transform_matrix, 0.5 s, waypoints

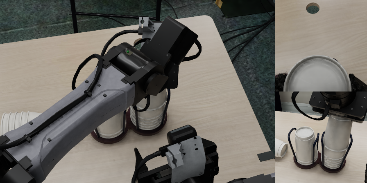R 156 -13 255, 95 16 -28, 17 -99 1, 94. L 360 -37 217, 66 -16 -73, -25 -97 -1, 62. Camera -94 82 819, 55 -11 -83, -19 -98 0
right matrix: 0.277 0.169 0.946 0.156 0.058 -0.986 0.159 -0.013 0.959 0.011 -0.283 0.255; gripper: 0.094
left matrix: 0.706 -0.247 0.664 0.360 -0.187 -0.969 -0.161 -0.037 0.683 -0.010 -0.730 0.217; gripper: 0.062

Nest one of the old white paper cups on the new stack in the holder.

right matrix: 0.277 0.169 0.946 0.156 0.056 -0.986 0.159 -0.013 0.959 0.008 -0.283 0.255
left matrix: 0.684 -0.241 0.688 0.359 -0.158 -0.970 -0.183 -0.035 0.712 0.017 -0.702 0.223; gripper: 0.060
